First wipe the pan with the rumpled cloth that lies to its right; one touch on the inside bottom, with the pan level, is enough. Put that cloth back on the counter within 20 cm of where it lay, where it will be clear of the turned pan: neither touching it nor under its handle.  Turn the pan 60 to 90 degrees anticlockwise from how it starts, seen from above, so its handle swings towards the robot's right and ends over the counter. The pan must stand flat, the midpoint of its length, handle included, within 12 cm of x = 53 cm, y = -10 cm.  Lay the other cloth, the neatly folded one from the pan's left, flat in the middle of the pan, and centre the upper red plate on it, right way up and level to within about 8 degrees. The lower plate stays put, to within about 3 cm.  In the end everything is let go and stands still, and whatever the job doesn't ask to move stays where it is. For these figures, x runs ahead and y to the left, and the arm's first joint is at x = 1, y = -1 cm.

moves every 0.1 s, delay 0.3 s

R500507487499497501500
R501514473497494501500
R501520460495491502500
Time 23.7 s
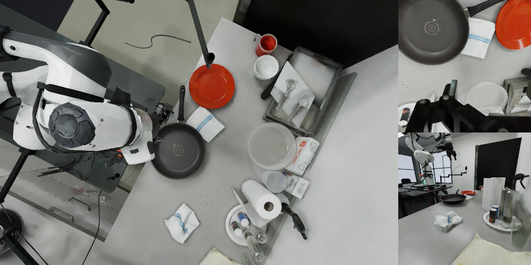C588 R475656261525597506550482585088e345571291

R501519464496492501500
R500521462496492502500
R500522460495491502500
R500524454494490502500
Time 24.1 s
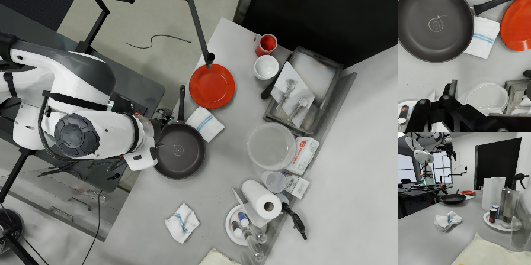C588 R475659256524597506545484588088e348569289

R500518463495492502500
R500519462495491502500
R501520460494490502500
R501521454494489502500
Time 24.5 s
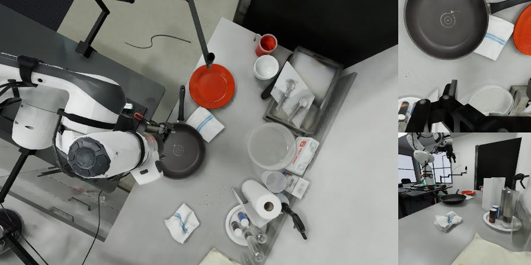C588 R474665246522597504538488592088e355566286

R501517462495492502500
R502518461495491502500
R502520459494490502500
R501523454494489502500
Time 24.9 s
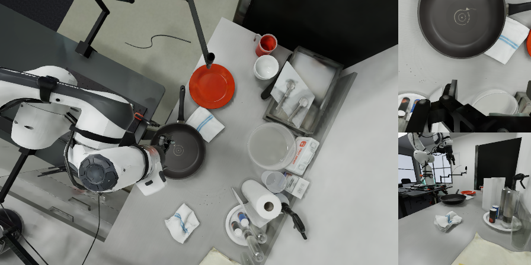C588 R474672236521598502530492595088e361563283

R501518462495492502500
R501520461495492503500
R501521459495490503500
R500525454494489503500
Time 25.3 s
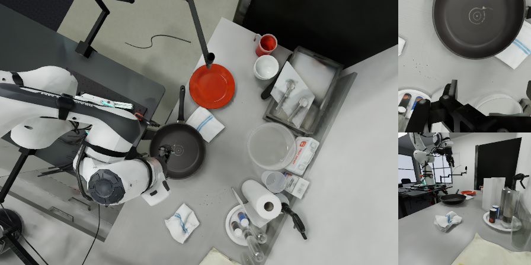C588 R474679225519598499521497598088e370560278

R500520461495491502500
R500522460495491502500
R500523459494490502500
R499526455494489502500
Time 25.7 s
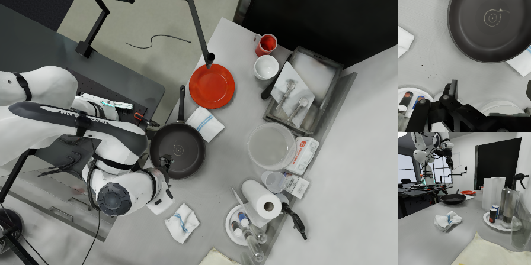C588 R473685216517598497512501599088e379559272

R499520463495492502500
R499522462495491503500
R500524461494490502500
R500527457494489502500
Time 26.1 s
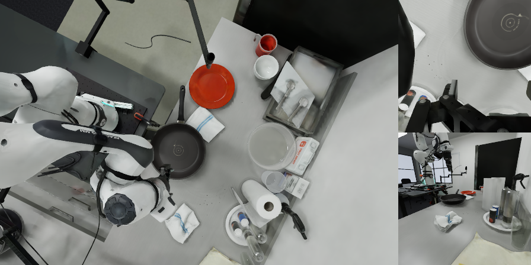C588 R473691207517598495504505600088e387559267

R500522465496492502500
R500524464496492502493
R501525462495491501493
R500528458495490501495
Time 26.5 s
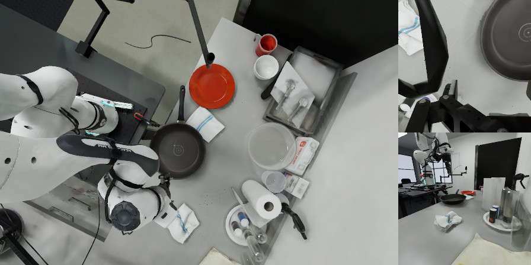C588 R471698198515598491495510599088e396560262

R499523465496492501500
R499525464496492502500
R501526463495491501500
R501530460495490501500
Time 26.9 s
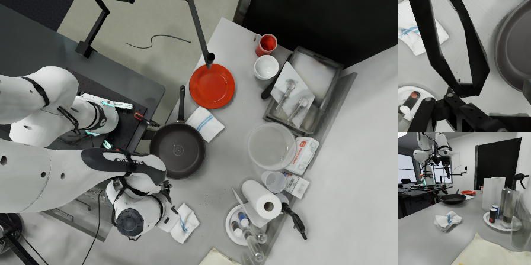C588 R471705189514598489486513598081e405563257

R501524468496492501500
R500526467496492501494
R501528465496491501494
R501531462495490500500
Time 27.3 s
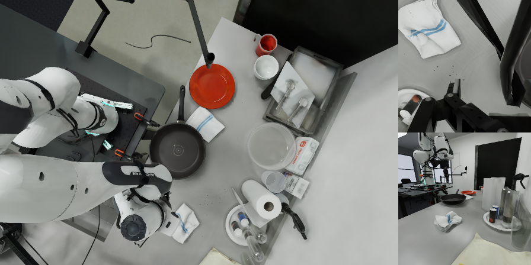C588 R469714178513598485476518595081e414568249

R501525468496492500500
R500527467496492500500
R500528466496491500500
R501530464496491500500
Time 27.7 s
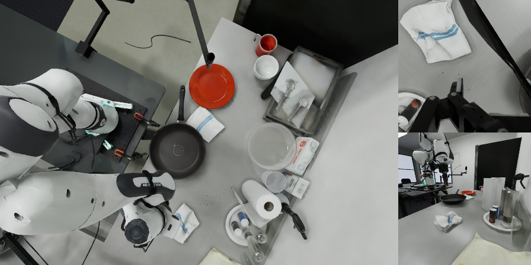C588 R468720171513598483468520592075e419573242

R500525469496493500500
R501523472496493500495
R502520475497493500495
R503517478497493500500
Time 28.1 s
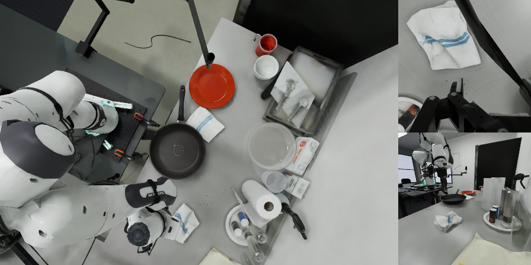C588 R466730162513597480459523588075e422580233

R502515479497494500500
R501512481497495500500
R501510484498495500500
R502508486498496499500
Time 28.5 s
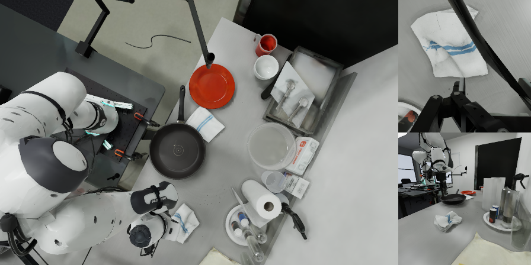C588 R466735156513597479454525585070e423586228

R502507487498496499500
R501507488498496499500
R501507488498496500500
R501505490498497499500
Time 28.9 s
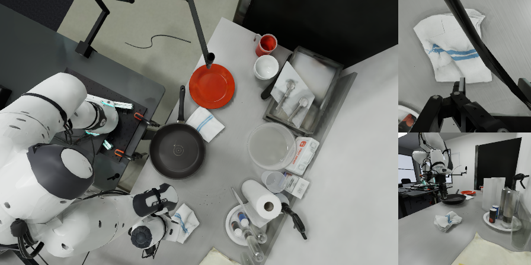C588 R466738153513597478452526584070e424589225

R502502492
R501501493
R501499494
R501499495
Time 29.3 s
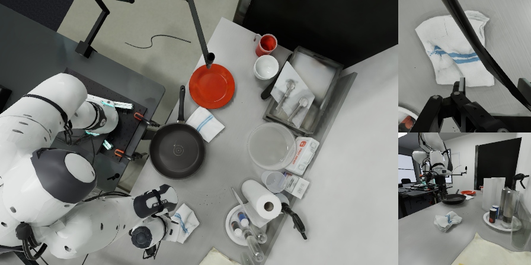C588 R465740152513596477450527583070e424590223

R502499495
R501499496
R500500497
hold
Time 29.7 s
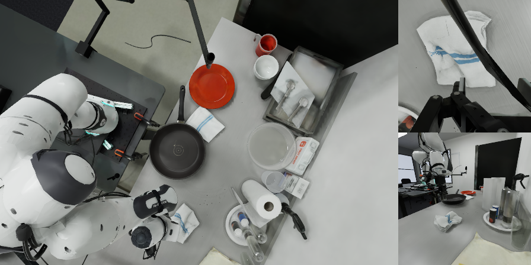C588 R466740151514596477450527582070e423591222

hold
hold
hold
hold
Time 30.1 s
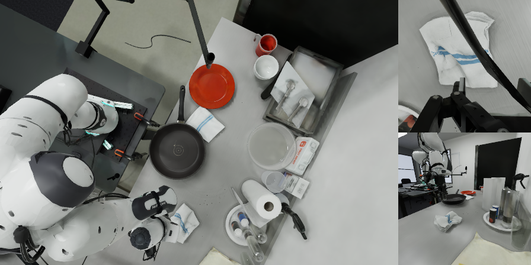C588 R465740150515596476449528582070e423591221

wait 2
R501514497
R501529494
R502542491
R501540491
R502543490500502500500
R503541489
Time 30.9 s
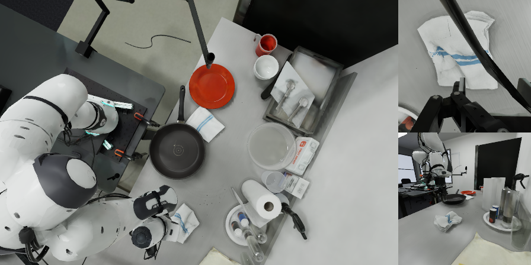C588 R466743150515596476449528581070e423594220

R504538489
R505534490
R504529492
R504524494
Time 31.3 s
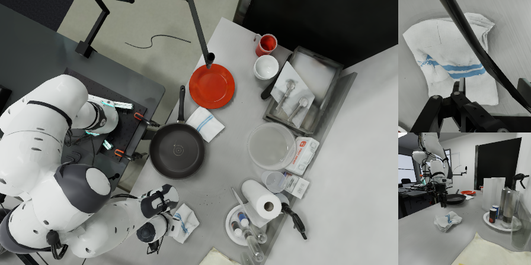C588 R465755148514596477449527582070e426604214

R503519496
R503515497
R503511496
R504509494
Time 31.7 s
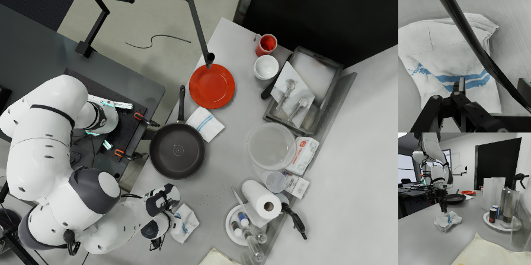C588 R466764146514596476449527582070e427611211

R505508493
R505508493
R504508496
R502507498
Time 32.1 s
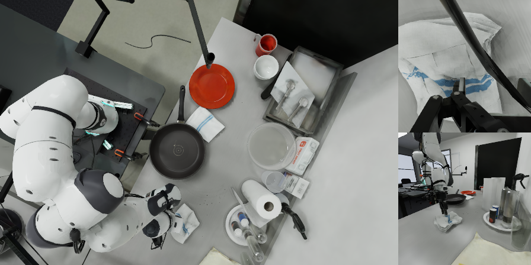C588 R466767145514596476449528581070e428615210

R501506500
R500505501502502500460
R500505502502502500460
R499505502502502500460
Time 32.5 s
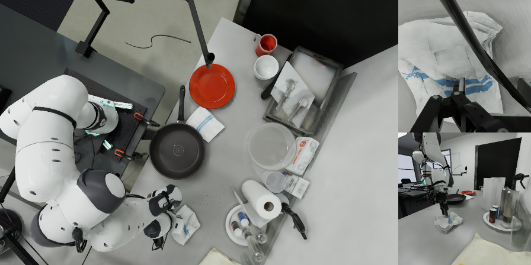C588 R468768143515596475449529581070e428617209

R498506505502501501460
R497507506502501501460
R497508508502501501463
R497507507502500501472
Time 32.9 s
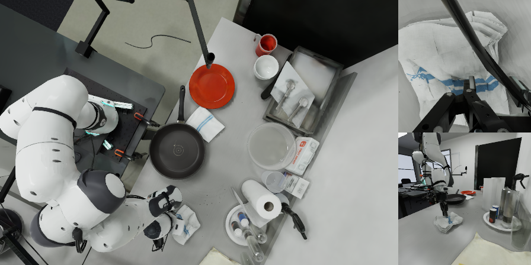C588 R468767142515595474450530581038e428617209

R497507507502500501480
R497506507502500501482
R497506507502500501482
R497506506502500501482
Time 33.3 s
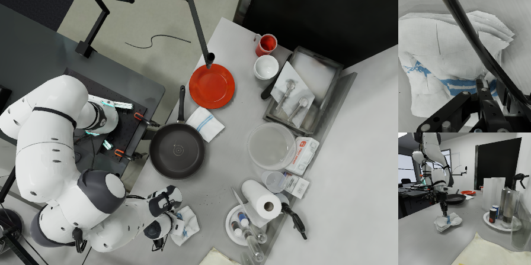C588 R468768142515596475451530582018e428617209

R497506506
R497505506
R497505506
R497505506
R497505506
R497505506
R498505506
R498505506
R498505506
R498505506
R498505506
R498505506
R498505506
R498505506
R498505506
R498505506
R498505506
R497482505501506501490
R497458505500511501490
R497435505499515501490
R497415506499517501490
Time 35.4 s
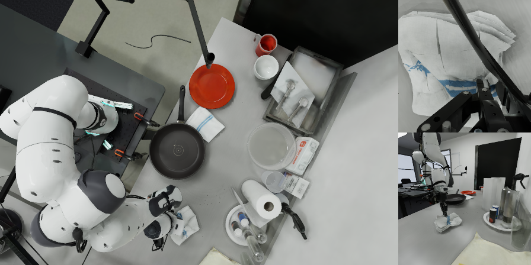C588 R468768142515596475451529582017e428616210

R497427508499513501490
R496422510499514501490
R492420511499516500490
R491414510498518500490
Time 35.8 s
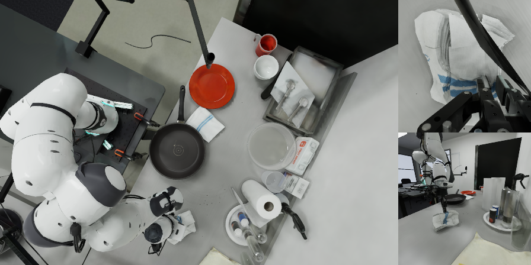C588 R469757141511595472461530587015e431609215

R494431511499514499490
R496428514499514498490
R494430527498518498490
R492426538497522498490
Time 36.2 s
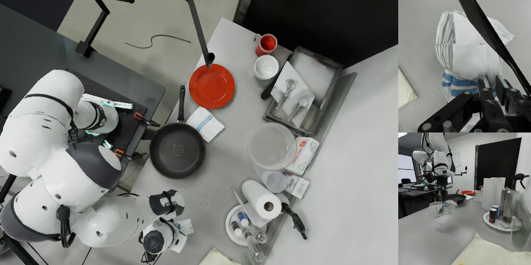C588 R468738140505595469473531591014e434595227

R494441552498520497490
R496458562499517496490
R493474564500515496490
R491483548500511497490
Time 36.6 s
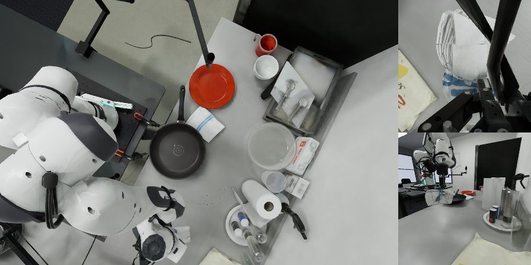C588 R467721144499594465488534593014e436585242

R491487546500510497490
R492488546500511497490
R494488551500511496490
R497489543500509496490
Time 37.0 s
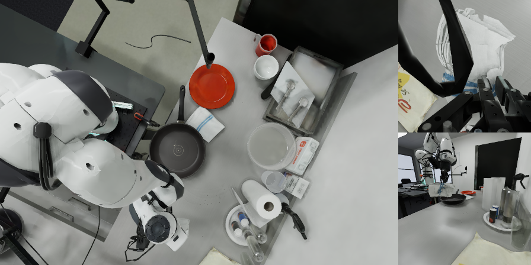C588 R467715159494593464501536593014e437579258

R498491546500509496490
R496491548501510496490
R495492552500511496490
R497493542501508496490
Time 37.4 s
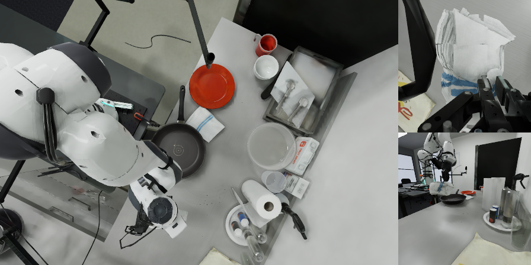C588 R465714171490592462511539592014e437577271

R497494544501509496490
R495495545501510496490
R495495549500512496490
R497496541500509496490
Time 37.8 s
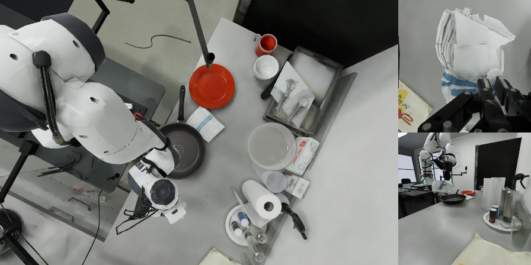C588 R465713184487592462518540590014e436576282

R497497542500510496490
R495497543499511496490
R494497547499512496490
R496497538499510497490
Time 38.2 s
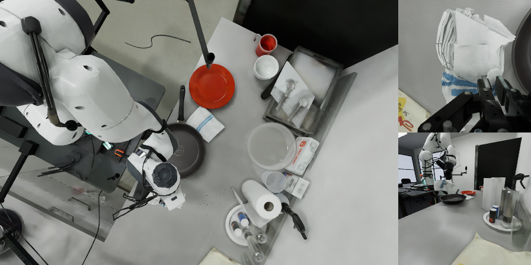C588 R464712196484591463526540588014e432575292

R495504538499510497490
R494510537499511497490
R493515539500512497490
R495527531500509497490
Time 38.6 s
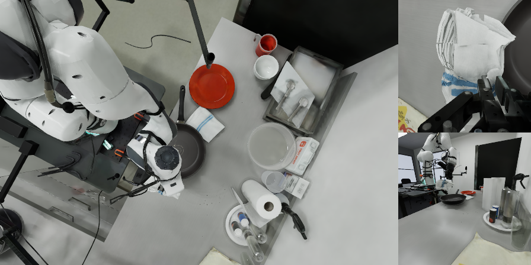C588 R463712207481591463534542585014e429575300

R497537520500506497490
R499544510500504497490
R500532501500503496490
R509527508501502496490
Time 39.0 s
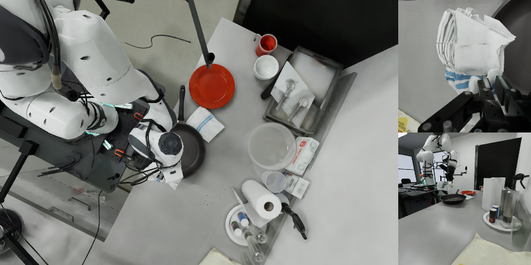C588 R461720218478590463541543581014e430579306

R519523519501502495490
R527525530501502495490
R523518525500502495490
R523519525500501496490
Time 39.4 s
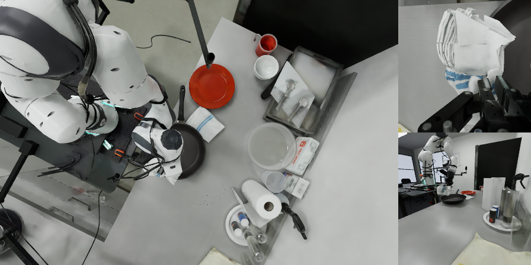C588 R460730220476590464541543580014e437584305

R523519526500502496490
R525522530500502496490
R521516524500502496490
R521519524501502496490
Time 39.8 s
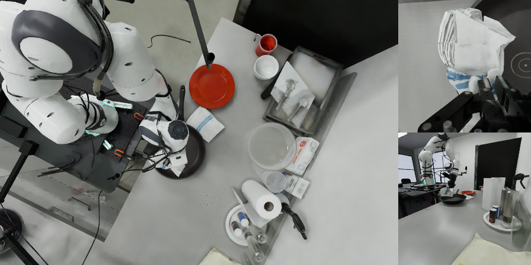C588 R464736228477590464541543580014e439587307

R521522525501502496490
R521523525501502496490
R521524525501502496490
R520523522501503497490
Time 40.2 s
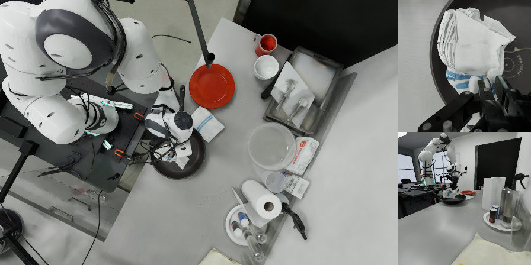C588 R469744237478590463541543580014e442593311

R519520519501503497490
R517515515501503497490
R516510514501503497490
R515505514502503497490
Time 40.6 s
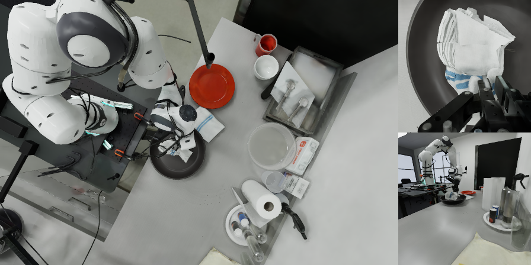C588 R473751243478590463541543580014e444598314

R514502514502503497490
R513500514502503497490
R512499514502502497490
R511499514502502497490
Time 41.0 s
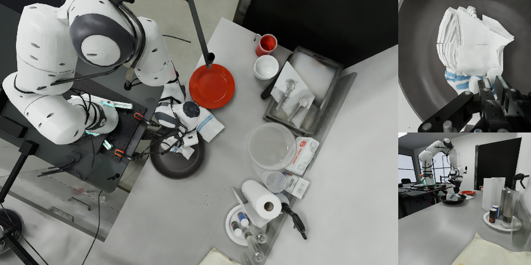C588 R475755246478590462541544580014e446602316

R510499514502502497490
R509498513501502497490
R508497511501502497490
R507496509501502498490
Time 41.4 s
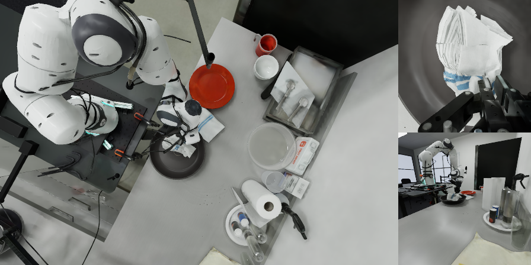C588 R477757249478590463542543580013e446603316

R506496507501502498490
R506495506501502498490
R506495506501502497490
R506494506501502497490
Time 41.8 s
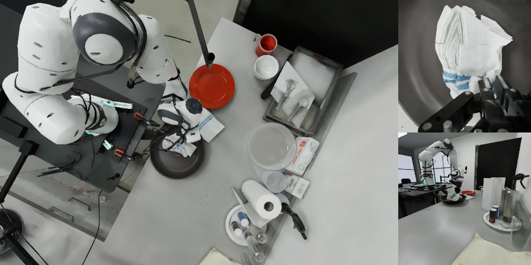C588 R478757250478590463541543580013e446604317

R505494505501502498490
R504494504
R502495502
R500496501
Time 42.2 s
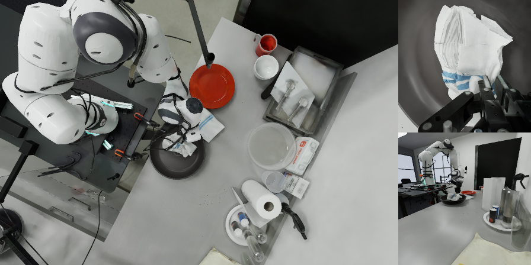C588 R479757251479591463543542580013e446604317

R499497500
R499498500
R499498501
R498499501
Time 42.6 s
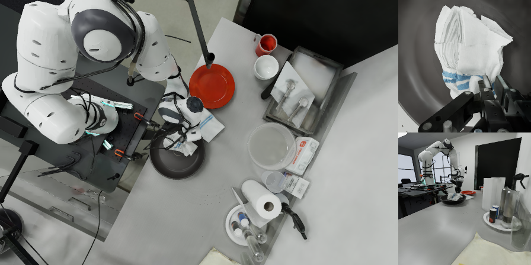C588 R480756251480591463544542579013e445604318

R498499500
R498500499
R498500499
R498500499
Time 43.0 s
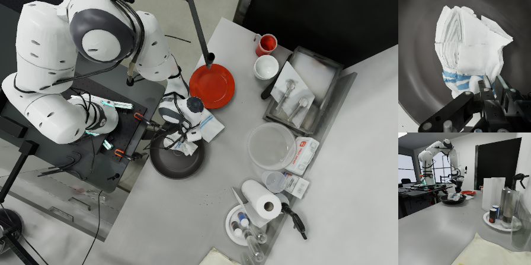C588 R480756252480591464545542579013e445603318

hold
hold
hold
hold
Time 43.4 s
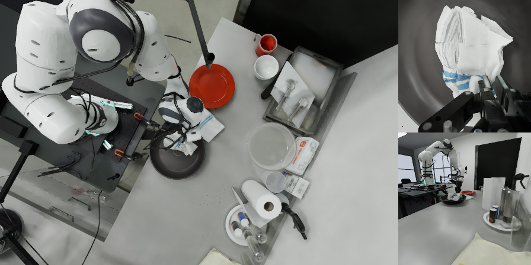C588 R480756252479591464544542579013e445603318

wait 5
R498478495
R495456490
R492435486
R487423487
R484420491
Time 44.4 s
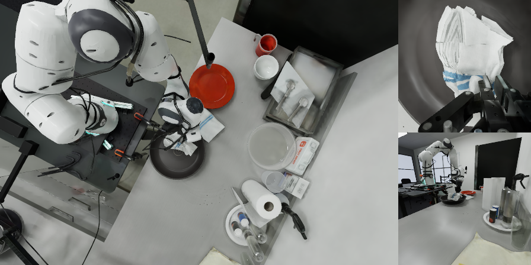C588 R480753249480591464544542579013e442599317

R482421493
R482426487
R483431480
R486449472
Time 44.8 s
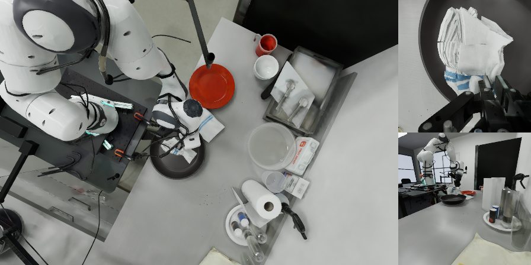C588 R478733243480590462544543579013e433588316

R490465466
R494476461
R500483470
R505487467
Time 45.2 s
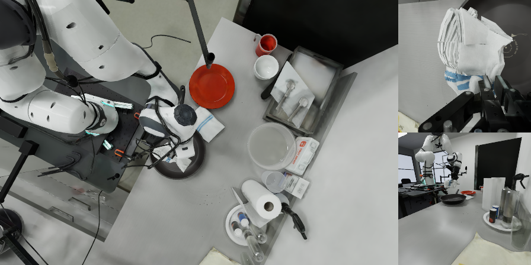C588 R472713234479591465544541580013e419575311

R507490461497498498490
R508491453497498498490
R510491461497498498490
R512492460497499498490
